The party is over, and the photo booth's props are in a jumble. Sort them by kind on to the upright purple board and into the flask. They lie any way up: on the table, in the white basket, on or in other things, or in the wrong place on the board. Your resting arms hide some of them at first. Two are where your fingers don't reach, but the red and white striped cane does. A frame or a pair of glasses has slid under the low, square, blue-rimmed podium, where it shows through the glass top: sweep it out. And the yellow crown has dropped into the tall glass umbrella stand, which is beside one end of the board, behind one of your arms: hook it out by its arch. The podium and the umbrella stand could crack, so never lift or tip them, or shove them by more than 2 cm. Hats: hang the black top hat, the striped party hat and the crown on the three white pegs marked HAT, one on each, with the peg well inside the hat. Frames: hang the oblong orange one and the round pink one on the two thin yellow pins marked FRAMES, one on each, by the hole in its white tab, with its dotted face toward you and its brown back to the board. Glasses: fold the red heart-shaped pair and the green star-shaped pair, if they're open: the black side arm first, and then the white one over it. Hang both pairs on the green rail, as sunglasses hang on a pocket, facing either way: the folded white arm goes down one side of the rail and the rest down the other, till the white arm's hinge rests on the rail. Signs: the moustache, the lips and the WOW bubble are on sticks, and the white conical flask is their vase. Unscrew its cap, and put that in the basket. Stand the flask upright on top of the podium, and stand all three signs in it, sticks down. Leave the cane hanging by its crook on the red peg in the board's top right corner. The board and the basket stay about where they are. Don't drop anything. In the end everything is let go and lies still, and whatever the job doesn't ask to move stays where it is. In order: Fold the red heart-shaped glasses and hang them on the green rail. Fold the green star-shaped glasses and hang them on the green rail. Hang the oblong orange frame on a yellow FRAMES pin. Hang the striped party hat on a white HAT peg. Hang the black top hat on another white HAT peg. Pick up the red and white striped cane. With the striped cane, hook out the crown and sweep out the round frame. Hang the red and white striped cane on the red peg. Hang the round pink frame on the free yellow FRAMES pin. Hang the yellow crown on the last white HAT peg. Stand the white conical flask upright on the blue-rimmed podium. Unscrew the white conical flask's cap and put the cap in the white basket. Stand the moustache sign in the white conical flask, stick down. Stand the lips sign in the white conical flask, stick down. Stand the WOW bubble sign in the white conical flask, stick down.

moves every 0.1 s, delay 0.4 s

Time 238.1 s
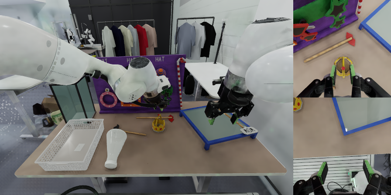C529 R567586351500598517600500499075e619515231 L511603407524586545588501452029e414512305

L506526507
L504515506
L502508504
L502508504
L503511504
L503508503
L502505503
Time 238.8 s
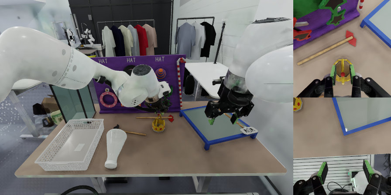C529 R567586351500598517600500499075e619515231 L513611409524587543588500452029e416515310

L501505503
L502507503
L502507503
L502503502
L501501501
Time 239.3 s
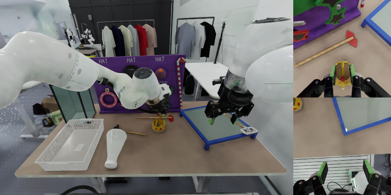C529 R567586351500598517600500499075e619515231 L514616411523587543588500452029e418517312

hold
hold
L500500500500500500470
L500500500500500500470
L500500500500500500474
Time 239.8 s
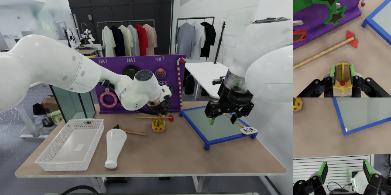C529 R567586351500598517600500499075e619515231 L514618411524587543588500452029e418518313

L500500500500500500483
L500500500500500500490
L500500500500500500490
L500500500500500500490
hold
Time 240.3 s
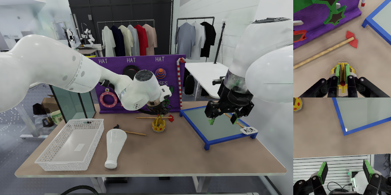C529 R567586351500598517600500499075e619514232 L514618411524587543588500452009e418518312

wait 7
R496500501 L500485500
R492500502 L500470500
R493499502 L499474499
R493499502 L494478497501503502490
R491499502 L492480496502505503490
R488499502 L482472494505509506490
R488499503 L475473490507512510490
R490499503 L472480489508513511490
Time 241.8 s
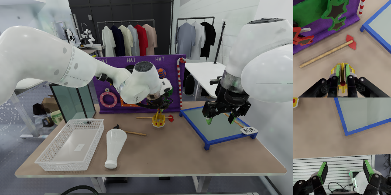C529 R565586351501598517600499499075e618513233 L514608411523587544587501451009e416514308

R489499503 L473481491508513510490
R488499503 L474478490508513510490
R488499503 L473479490508513510490
R489499502 L473480491509513510490
R489499502 L473480492509513510490
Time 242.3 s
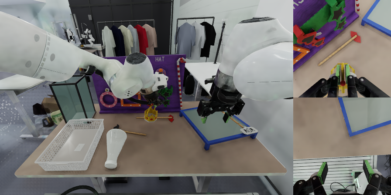C529 R559586353501598517600499499075e616511236 L503595408519584550574521436009e409508298

R489498502 L473481493509513510490
R489499503 L474481494508513511490
R489499503 L474484496508514511490
R489499503 L474485498508514510490
R489499503 L473486499508513510490
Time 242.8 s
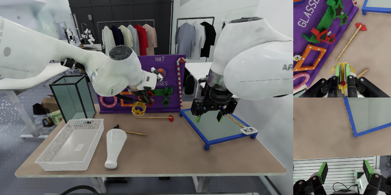C529 R554585354501598517600499499075e614509239 L490584403517579559550544426009e402503285

R489499503 L473486499509513510490
R489499502 L475485500509513510490
R489498502 L474487500508514510490
R489499502 L474487500508514511490
R489499503 L475486500508513510490
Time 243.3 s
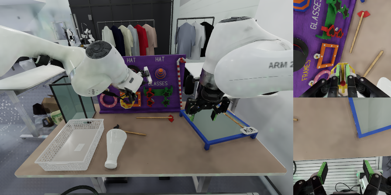C529 R548585355501598517600499499075e612508243 L476576402517573566520563425009e395502273

R489499503 L474487501509513510490
R489498503 L474489503509514510490
R489499503 L474491504508514510490
R489499503 L475491506508513511490
R489499502 L475491507508513511490
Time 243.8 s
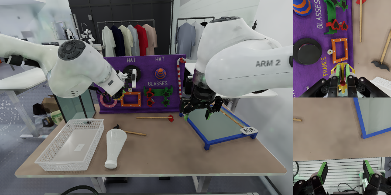C529 R543584357501598517600499499075e609506246 L463568403520566572489575434009e388502265

R489498502 L475493508509513510490
R489499502 L475494509508514510490
R489499503 L475493509508514510490
R490499503 L478493509507513509490
R492499502 L480494507507510508491
